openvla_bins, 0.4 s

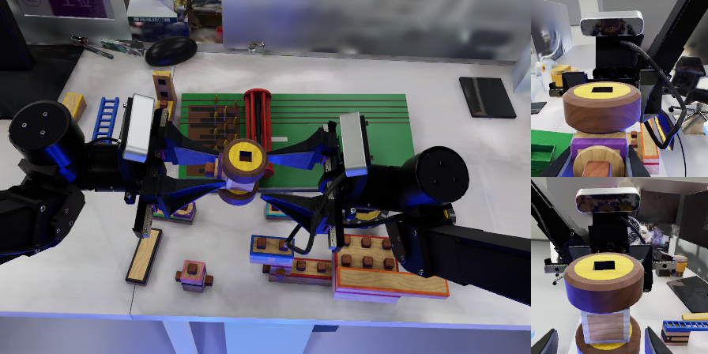R 7 0 556, -98 -10 -15, 1 -85 52, 52. L -58 -8 549, 100 2 -1, -2 87 -50, 31. Camera 701, 4 -57 -82

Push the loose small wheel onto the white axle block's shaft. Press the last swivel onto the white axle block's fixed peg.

109 126 126 128 128 128 149 128 128 128 128 128 128 0
